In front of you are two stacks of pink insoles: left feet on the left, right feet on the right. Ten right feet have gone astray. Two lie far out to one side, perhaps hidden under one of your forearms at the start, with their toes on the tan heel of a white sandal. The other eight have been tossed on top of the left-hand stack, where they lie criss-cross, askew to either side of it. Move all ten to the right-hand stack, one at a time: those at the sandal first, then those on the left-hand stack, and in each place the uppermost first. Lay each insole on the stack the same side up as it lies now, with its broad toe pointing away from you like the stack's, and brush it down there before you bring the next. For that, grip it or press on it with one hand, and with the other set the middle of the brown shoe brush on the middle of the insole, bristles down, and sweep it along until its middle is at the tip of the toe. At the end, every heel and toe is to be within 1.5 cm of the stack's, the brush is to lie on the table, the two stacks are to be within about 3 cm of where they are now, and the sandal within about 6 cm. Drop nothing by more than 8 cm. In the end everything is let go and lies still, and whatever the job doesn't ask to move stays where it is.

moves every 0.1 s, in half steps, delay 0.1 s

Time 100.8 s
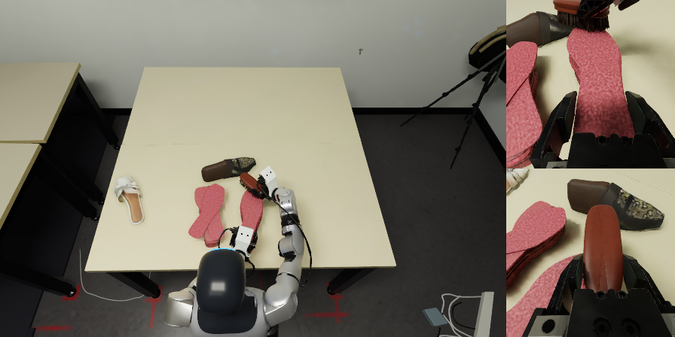C557 R506752393436552557570508571043e536725322 L501758350521543588596508473057e459761297

R504510498
R504508498
R504508498
R502506498
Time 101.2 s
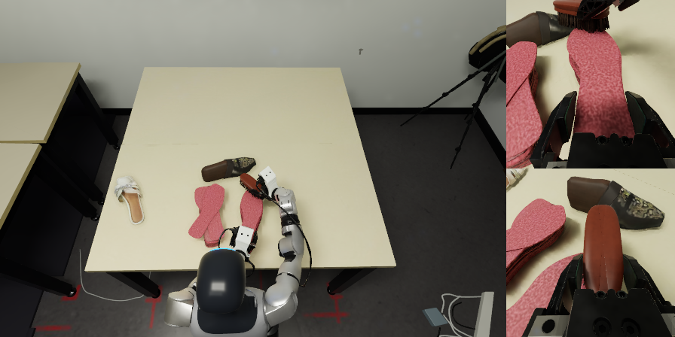C557 R506753393437553556570507571043e536725322 L501758350521543588596508473057e459761297

R502504500
R502504500
R504504500
R502504500
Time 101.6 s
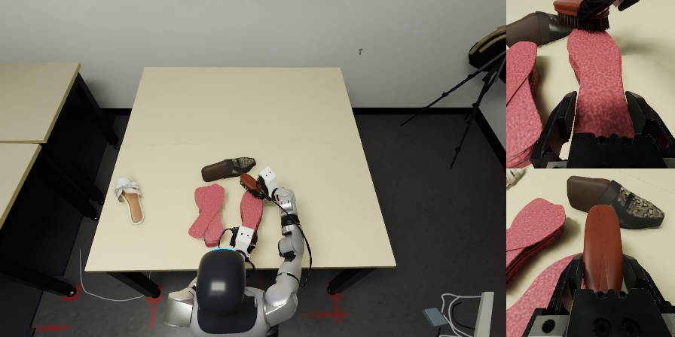C557 R506753393437554556570507571043e536725322 L501758350522543588596508473057e459761297

hold
R502478498
R502452498
R524438479 L500500500500500500514
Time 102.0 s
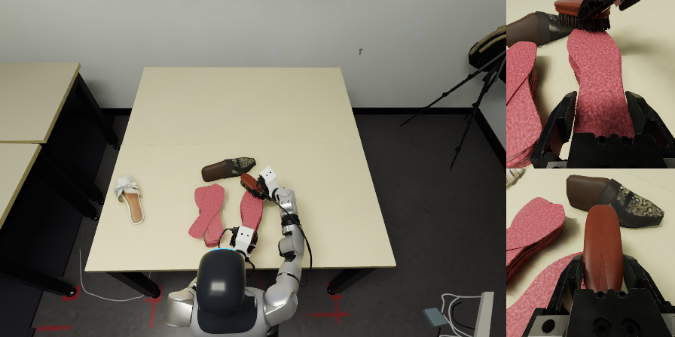C557 R507753392438556556571508570043e537725322 L501758350522543588596507473057e459761296

R514444484506496501490e533492490 L500500498500500500505e504502498
R525432473510494503490 L500500498e507502495
R539442459510492503490 L500486504504502500500
R574450443512492501490 L499474510508504499500
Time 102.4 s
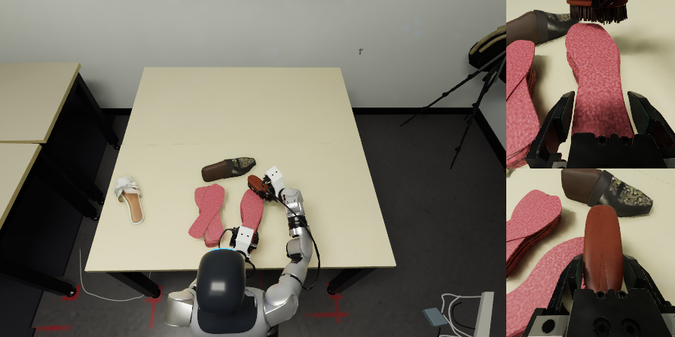C557 R515749388443560556573506568043e544724319 L501758349522543587596507472062e459761296

R573458437514488502490 L478468521508508499500
R569454441516488502490 L459468527506512497500
R547454456517488504490 L431476527506514497511
R533450470517490504490 L414484523505514495511
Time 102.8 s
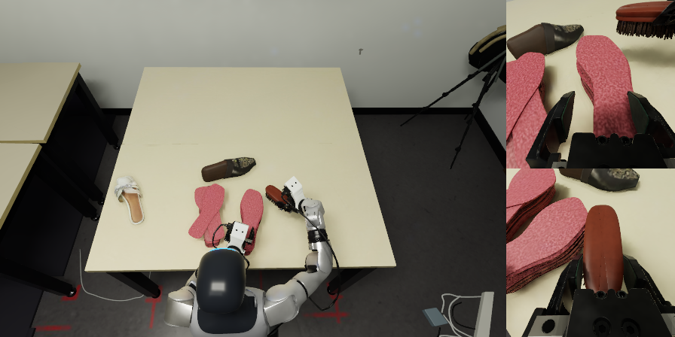C557 R532749376445563555573503569043e557725309 L496753353526539588595508469064e454760298

R508456487515490506490 L404492520505514493506
R498460498515492506490 L405494518503514492500
R489464505513494506490 L407496517503512490500
R491468505513496506490 L407500517501510490500
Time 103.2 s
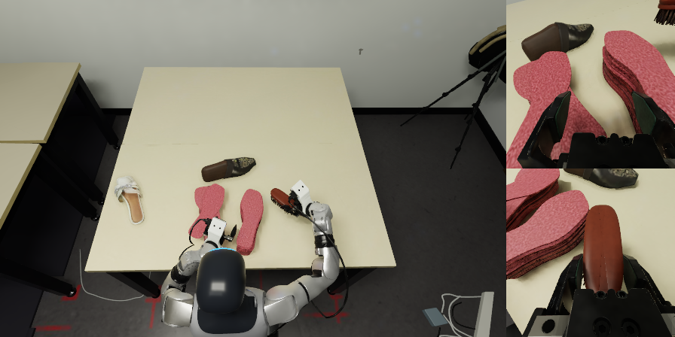C557 R536747373444562554571502571043e561724305 L479754356534539586592507461072e435757295

R491468505511496505490 L404508520501508492500
R491468507511496505490 L398514523501504494500
R493476505508496503490 L414512521502502496500
R496484502506498503490 L430506519503502496500
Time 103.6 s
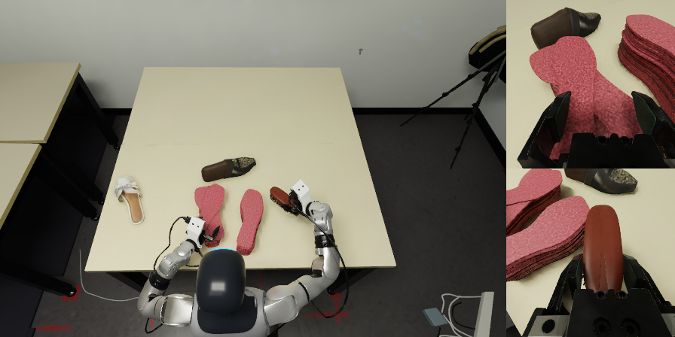C557 R535744373442560556570501572043e561724305 L464759357541541582589502455072e422752286

R498492502 L455498514
L471494510
L485490508
L485494506
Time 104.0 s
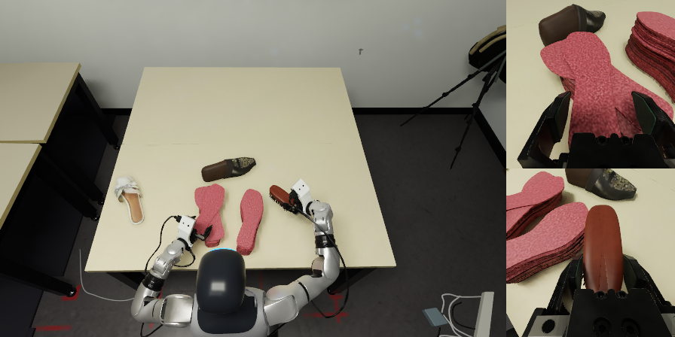C557 R535743373441558557569500572043e561724305 L458760359544539581588499453072e419750282

L485494506
L487494506
L489496505
L492498503
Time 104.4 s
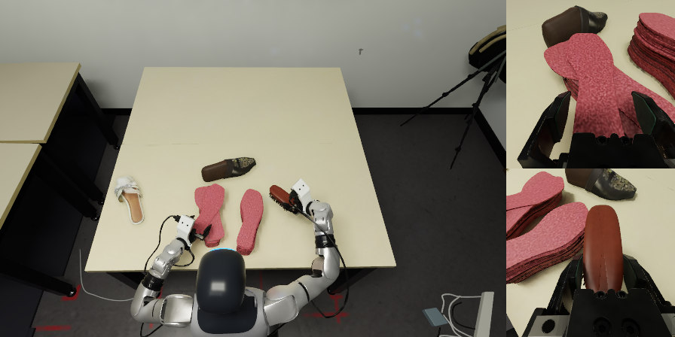C557 R535743373441558557569500572043e561724305 L457760359543539582589500454072e419749282

L496498502
hold
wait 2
L500510502
L500520504
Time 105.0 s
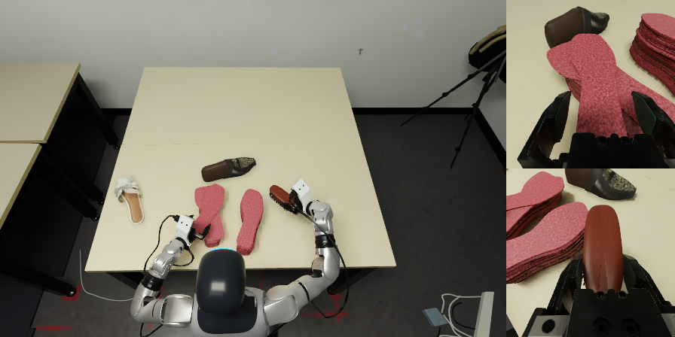C557 R535743373441558557569500572043e561724305 L456760360542539582589501454072e419749282

L502526504
L504524502
L504520502
L504518500
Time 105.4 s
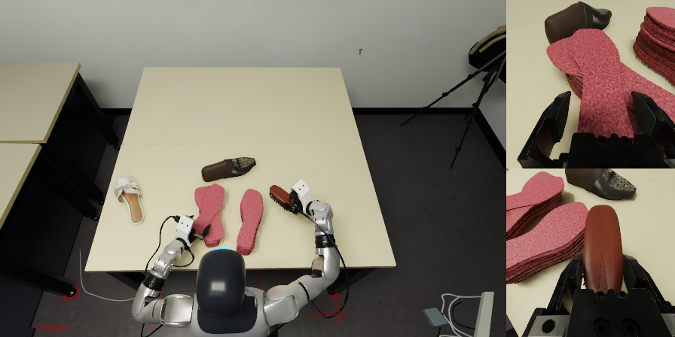C557 R535743373441558557569500572043e561724305 L456763360541538583589502455072e419750282

L504520500
L506520497
L506514497
L506510497498502500472
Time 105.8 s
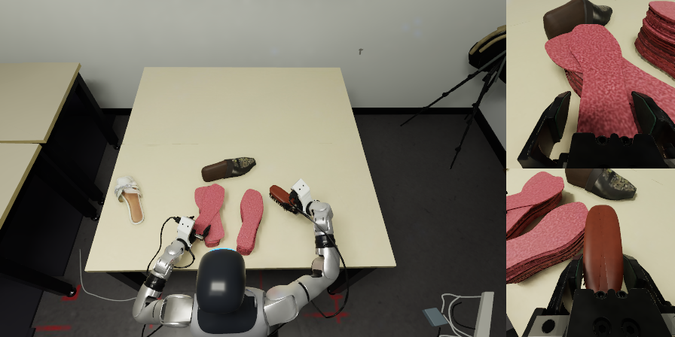C557 R535743373441558557569500572043e561724305 L456765361541538583589502455072e420751281

L504508498496502500472
L504508498496502500483
L504508498498502500487
L502508498498500500487
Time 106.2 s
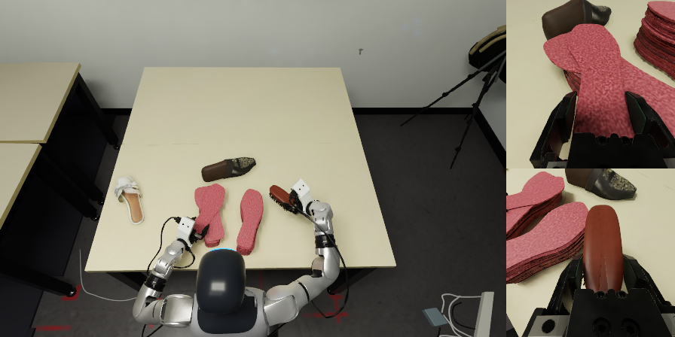C557 R535743373441558557569500572043e561724305 L456766361542538583589502454057e420751281

L502506498498500500487
L502506498
L503506496
L503506496
L502504498
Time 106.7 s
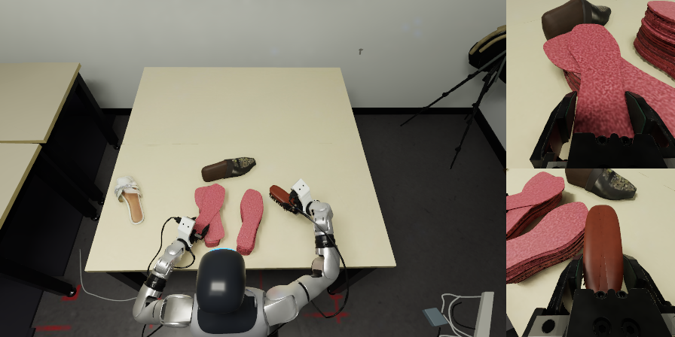C557 R535743373441558557569500572043e561724305 L456766361542538583589502454057e420751281

L502504498
L502504498
hold
L500478500
L500456502
L506430501
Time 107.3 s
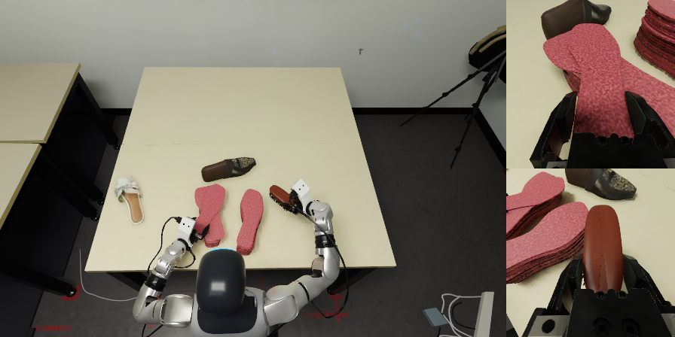C557 R535743373441558557569500572043e561724305 L457765360542540582589502454057e420751282

L515408506
L544422501506498499490
L571452491
L591474485500498500490
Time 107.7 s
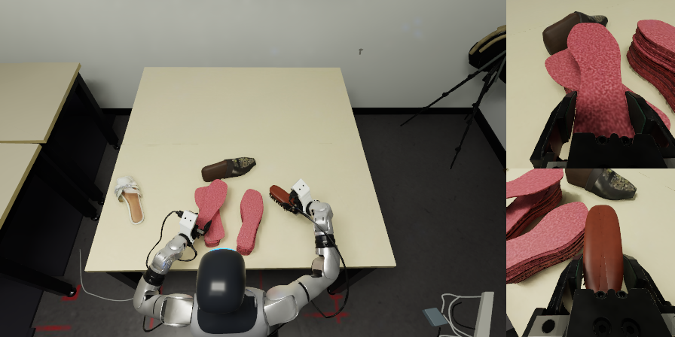C557 R535743373441558557569500572043e561724305 L461755360541541582589502455057e421749289

L595484482
R485496496500498500490 L593486483498496502490
R469492492500496502490 L593488483498494502490
R442488485498492504490 L596490478498492502490
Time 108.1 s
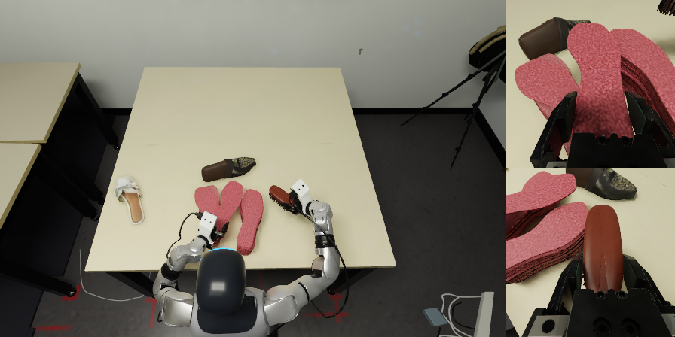C557 R534743373441558556569500573043e561724305 L478753357539543581590501456057e433755298

R427486481499488508490 L588494477500486504490
R416492472499488508490 L583502474503480506490e594512511
R410494469499486508490 L579504470505474505490e594512495
R416502468499488508490 L556508479506472503490
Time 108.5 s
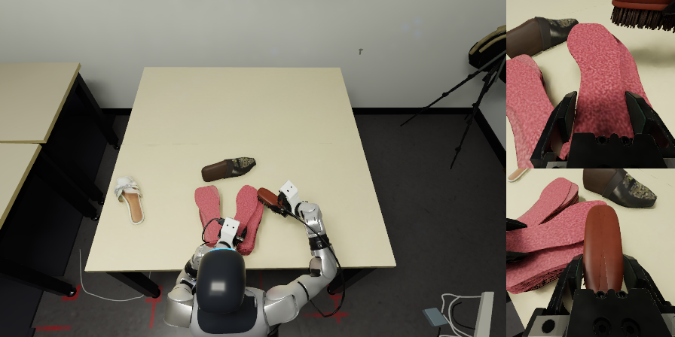C557 R521742370436556552564503577043e559727306 L494753352531545584593504463057e450758302

R428508469499490506490 L542512481506478501490
R446508474500492504490 L517516492506484501490
R459506479500494504490 L512512497506492497490e515512476
R478504489 L506504501503496496490e510508483
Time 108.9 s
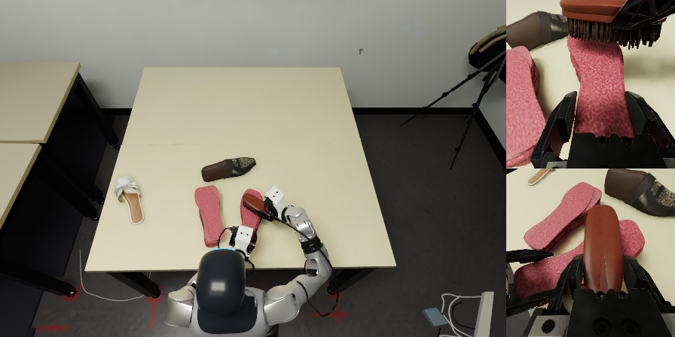C557 R509743365431555547559505580043e557731307 L500757349520544588596508474057e458760299

R489500493 L504498502
L502494502
L502494502
L502494502
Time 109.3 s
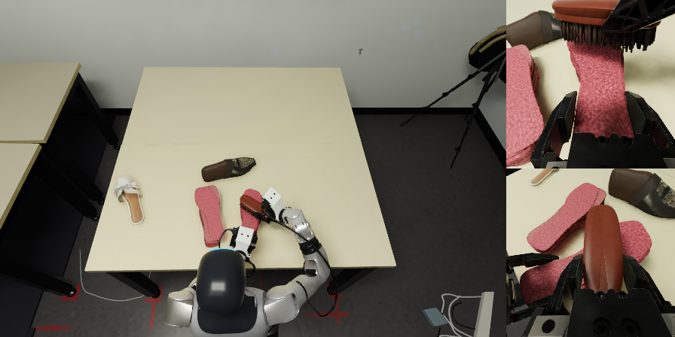C557 R508744364430554547559506581043e556732307 L500758349520543588596508475057e459761297

L504494502
L504494502
L502496502
L502496502
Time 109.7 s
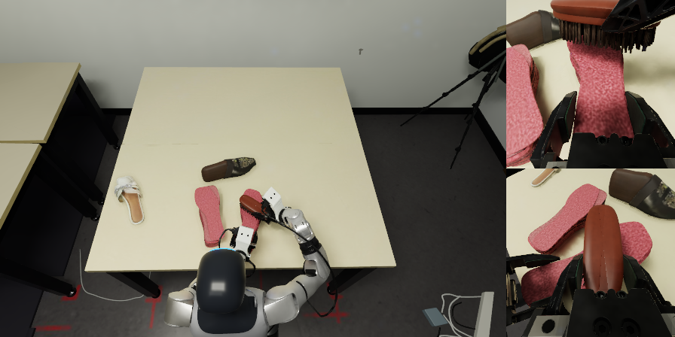C557 R507744364430554547558506581043e556732307 L501757349520543588597507475056e459761297

L502496500
hold
hold
R487512495498496500490
R476524489498494500490
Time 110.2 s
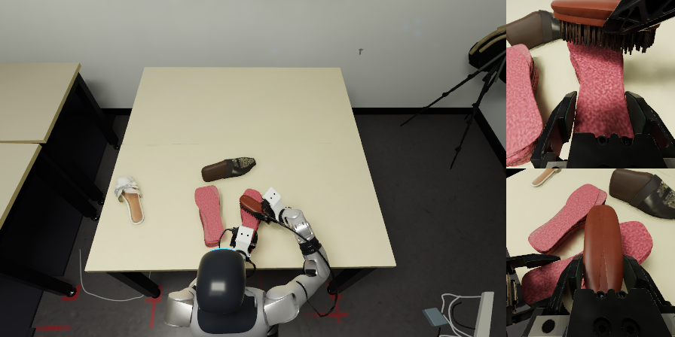C557 R507744364430553547558506581043e556732307 L501757349520543588597507475056e459761297

R474536487498494498490
R481540490
R490534497
R496530500
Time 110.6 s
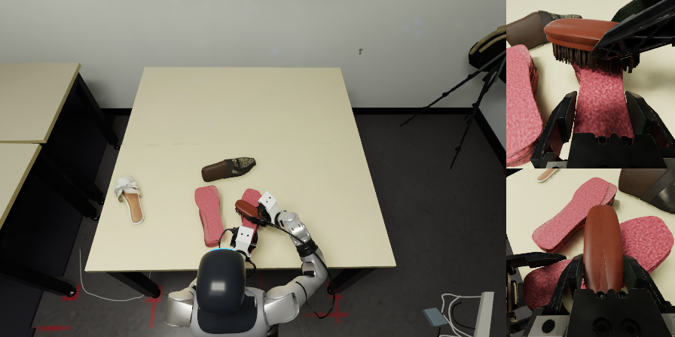C557 R503749362428554543556509583043e555735306 L501757349520543588597507475056e459761297

R501520508
R504518514
R506518532496506497490
R510516545496510497490
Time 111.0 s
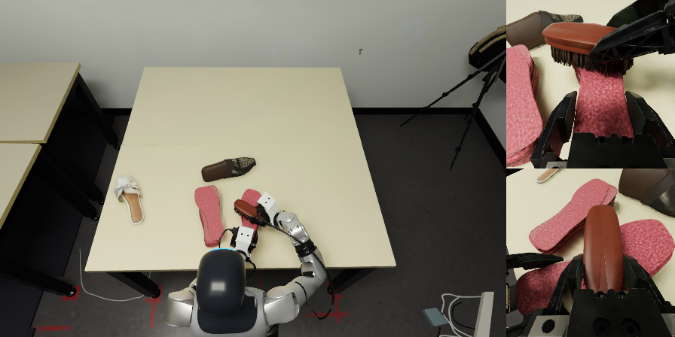C557 R502750363427552544555507583043e554736307 L501757349520543588597507475056e459761297

R512518563495514495490
R515518575495516495490
R516520583495518495490
R516520585495518495490
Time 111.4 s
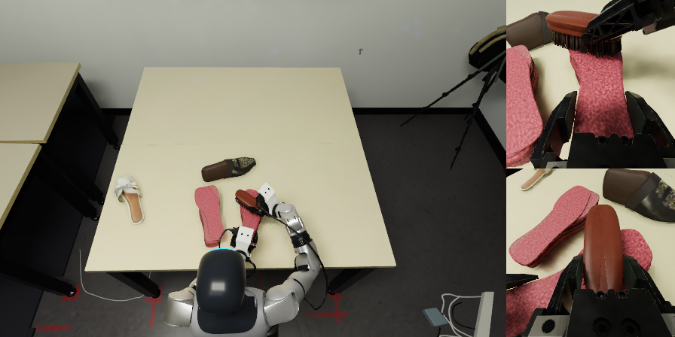C557 R503750375430552549561508579043e549734313 L501757349520542588597506475056e460761297

R518520578495516495490
R519518574497514492490
R519520558497512492490
R516520544497510492490
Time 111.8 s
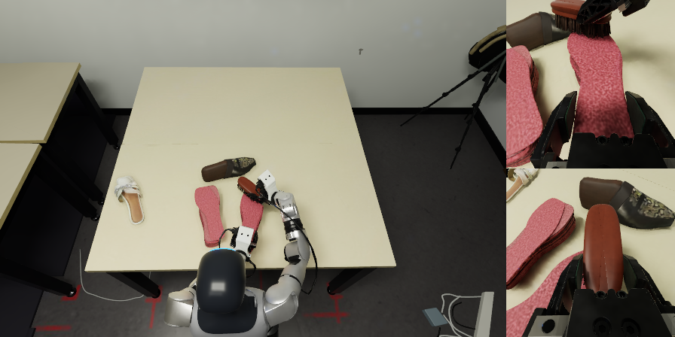C557 R504751388434552554568509573043e541728320 L501757349520542588597506475056e460761297

R513518523497506492490
R511516509497502492490
R508514499497500492490
R506514499497500492490
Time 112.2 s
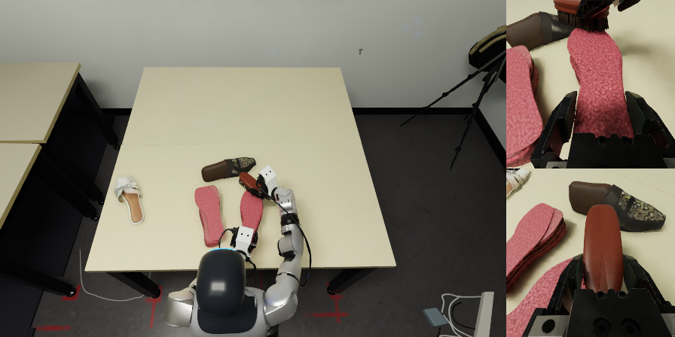C557 R505751393436552556570509571043e536725323 L501757349520542588597507475056e460761297

R504514498497500492490
R506514497497500492490
R504512498497500494490
R504510498
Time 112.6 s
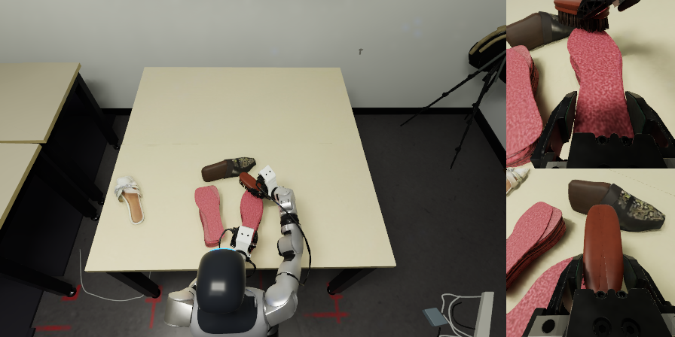C557 R505752393436553556570508571043e536725323 L501757349520542588597507475056e460761297

R504508498
R504506498
R504506500
R504506500
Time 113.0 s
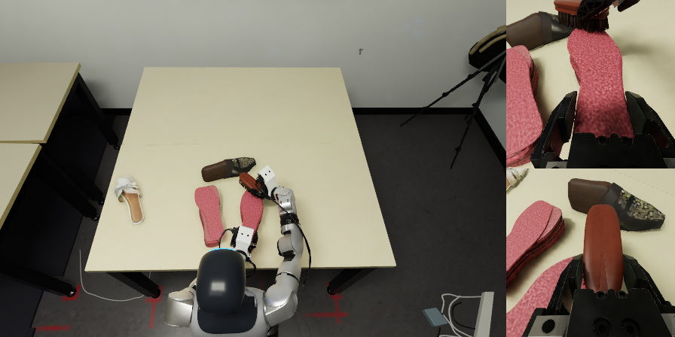C557 R505752393437553556570507571043e535724323 L501757349520542588597507475056e460761297

R504506500
R502504500
R502504500
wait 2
R502476498
R500450496
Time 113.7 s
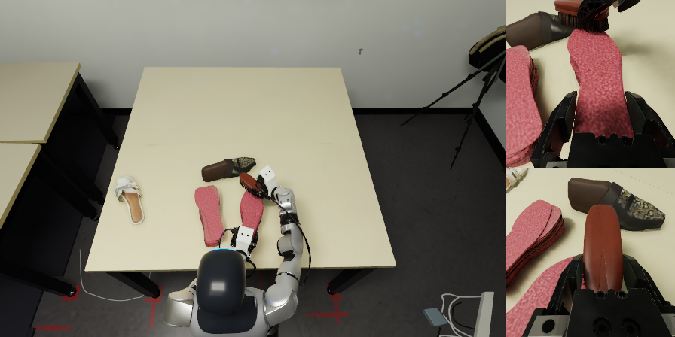C557 R505752393437554556570508571043e536724323 L501757349520542588597506475056e460761297

R500454498e510484501 L498500500500500500514e500500498
R514444484506496503490
R535428470510494503490 L500498500
R564430448512492501490 L501484506506504499492
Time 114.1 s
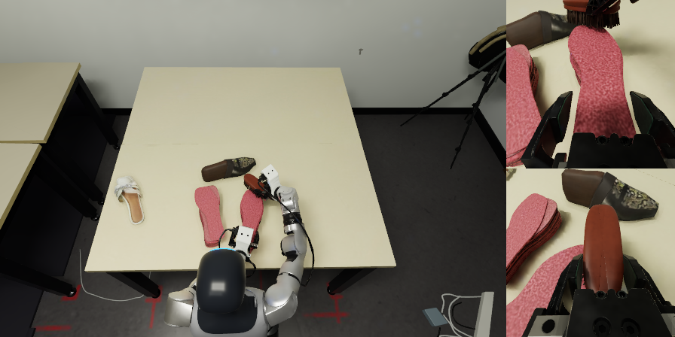C557 R512750390443561555573507568043e540723321 L501757349520543588597506475068e459761297

R565438438515488504490 L503472510510508499491
R571452435516488502490 L484466520512504497494
R565446440519486504490 L463470529509498495500e487498508
R547446456519488506490 L433480532505486493512e479504496
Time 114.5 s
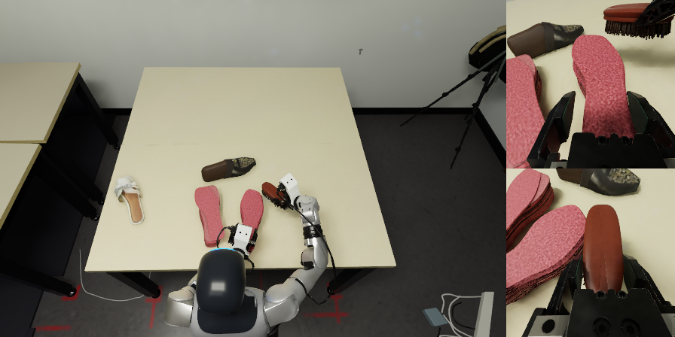C557 R529749379446564555573504568043e554725312 L499753352522538590596507474060e458760298

R531446470519488506490 L413488533503476492512
R503450488517488508490 L405498530503468494507
R494454499517490508490 L407504528503466494500
R485458506515492508490 L418508522503464494500
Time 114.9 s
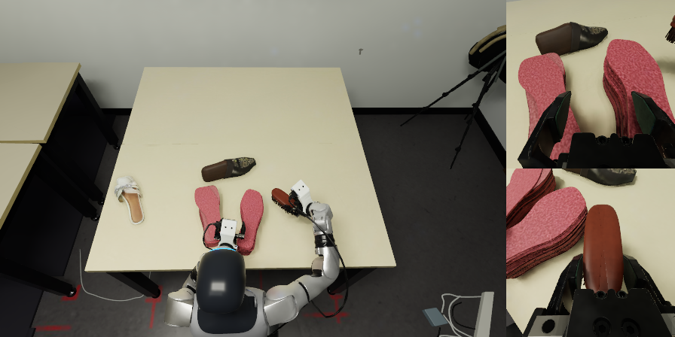C557 R537747373445563554572502570043e561724305 L485752357511536593599504487071e453761297

R487462506515494506490 L426514517503464494500
R487462506513494506490 L437522510503464494500
R487462506513494506490 L442528507503464496500
R491470505511496505490 L458526503504472498500
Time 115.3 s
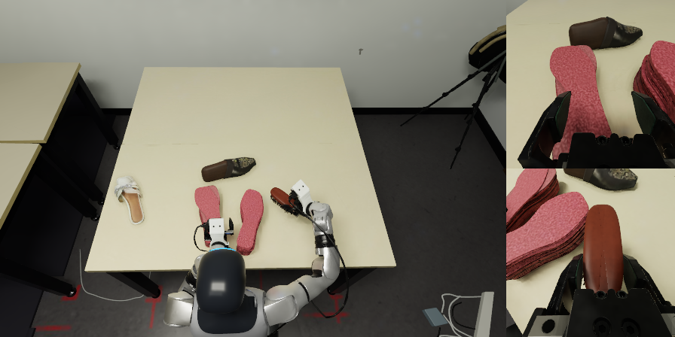C557 R536745373443561555570502571043e561724305 L473756359492536593600500509071e450763293

R494480503506496503490 L470520502504478500500
R496488502 L484510502502488502500
R500496502 L492504501502494502500
hold
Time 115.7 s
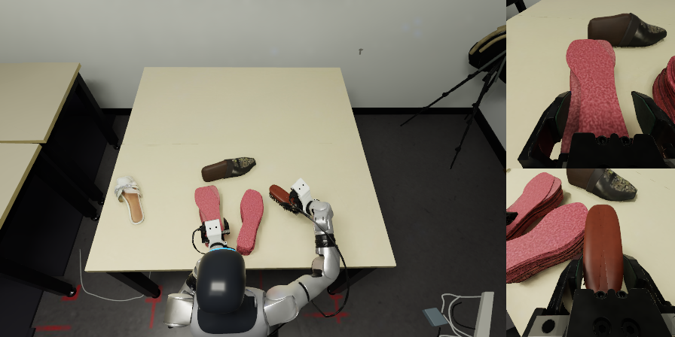C557 R535742373441558556569500573043e561723305 L468759359481535592598499520071e449764290

hold
hold
hold
hold
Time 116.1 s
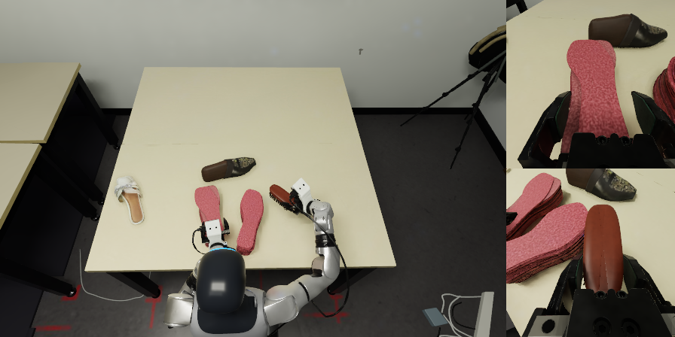C557 R535742373441558556569501572043e561723305 L468759359481534592598499521071e449764289

hold
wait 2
L500514500498498500500
L502524500496496500500
L502526500494496501500
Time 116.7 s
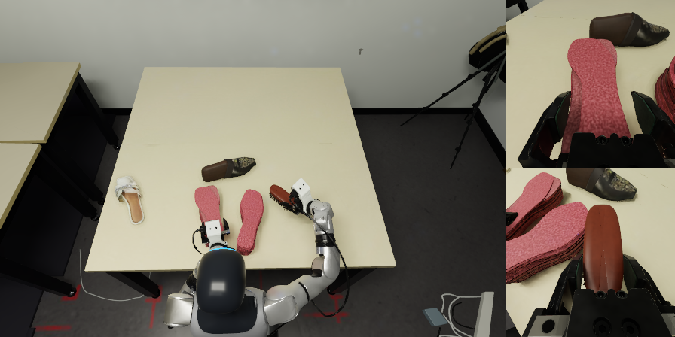C557 R535742373441558556569501572043e561723305 L467761359480535592598500522071e449764289

L502522500496496498500
L504516500
L502516500
L504514502
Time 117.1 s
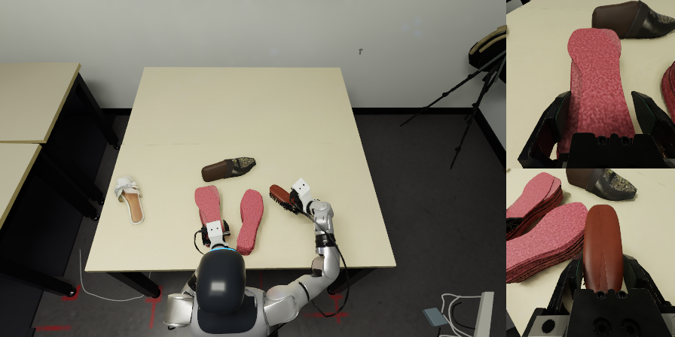C557 R535742373441558556569501572043e561723305 L467765359478537590597500524071e449764288

L502516502
L502512502
L502510500498500500472
L502508498498500500472
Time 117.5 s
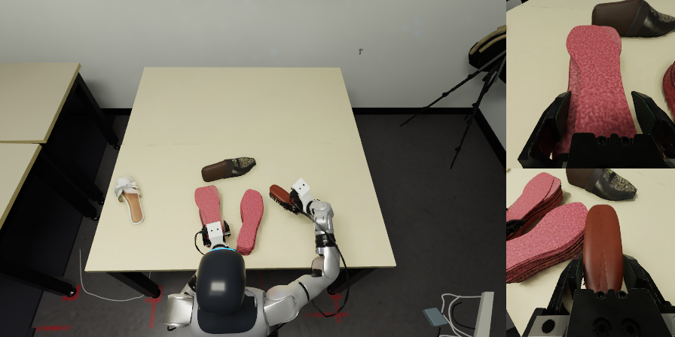C557 R535742373441558556569501572043e561723305 L467766359477536590597500525066e449765287

L504508498496502500483
L506506497498502500487
L506506497496502500487
L504506498498502500487
L504506498
L504504500
L504504500
L502504500
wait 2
L502476500498508500490
L502450502498514500490
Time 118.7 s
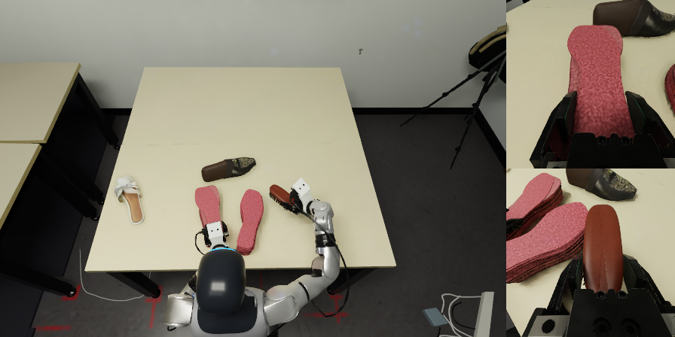C557 R535742373441558556569501572043e561723305 L467767359477537590597501524057e449764287

L504422503500522498490
L497404506504522498490
L510426501504528500490
L519454494502530502490
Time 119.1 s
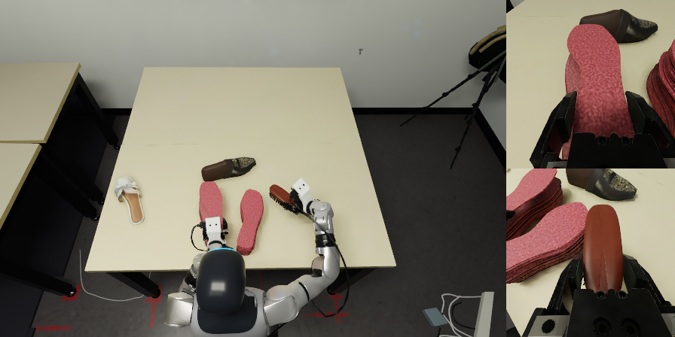C557 R535742373441558556569501572043e561723305 L470756359491539592600500510057e449763293

L525476489502532504490
L529478490502532502490
L531478492502534502490
L535478492502534502490
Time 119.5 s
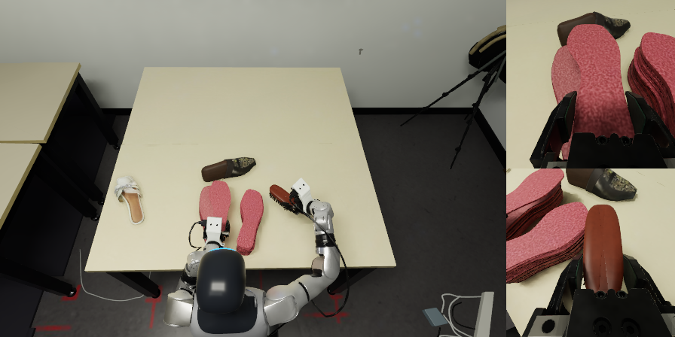C557 R535742373441558556569501572043e561723305 L475754357509541591599502489057e448761296

R483496496 L533480490504534502490
R469492492500496502490 L535480490504534502490e459478523
R442488485500492504490 L551482488504528502490e477478529
R427488481499490508490 L574484481502524500490
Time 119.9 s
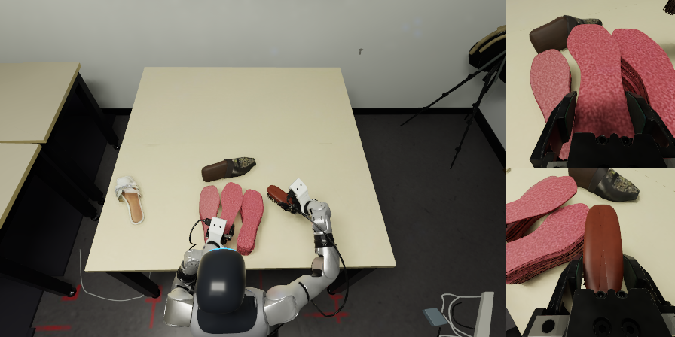C557 R532741373440558555568500573043e560724305 L481753355526542587595505469057e446760298

R414494472497488508490 L590492479500504498490
R412500468497488508490 L586496481502484502490
R417506466499488508490 L567504486504476503490
R427512467499490506490 L539510493509474505490
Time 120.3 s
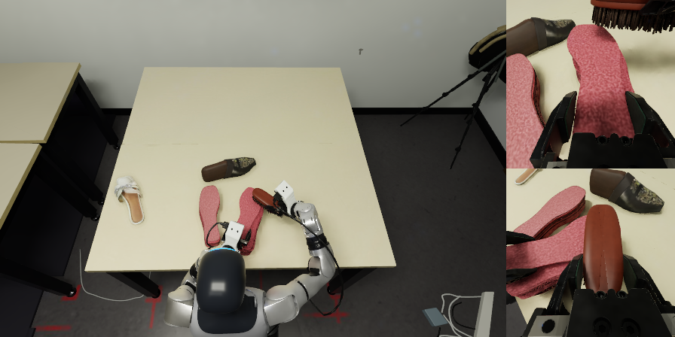C557 R517741369434556550562504578043e558727307 L498753350531544584593504463057e454759300

R446512474498492504490 L512514501508482503490
R459510479498494504490 L502510504506488499490
R480508488 L495504507504494500490e503506490
R491504493 L493498507504494500490e507504491
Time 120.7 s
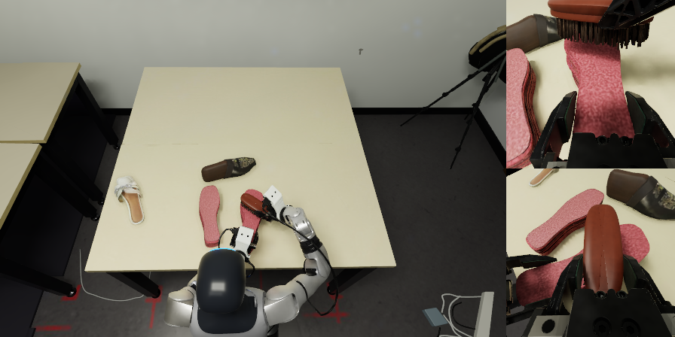C557 R508743365430554547559505581043e556731308 L502756349524542588596507471057e458760298

L493496507
L493494507
L493494505
L493494505
